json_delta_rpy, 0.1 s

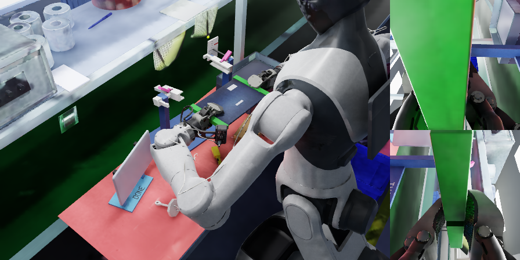R 299 -73 285, 21 98 1, 0 -1 100, 19. L 305 113 286, -4 -100 4, 0 -4 -100, 9. Camera -311 890 1140, 49 -52 -69, -73 -69 0

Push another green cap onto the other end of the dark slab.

{"right": {"position": {"x": 0.0, "y": 1.5, "z": 0.0}, "rotation": {"roll": 0.2, "pitch": 0.2, "yaw": 0.5}, "grip": 0.13}, "left": {"grip": 0.00}}
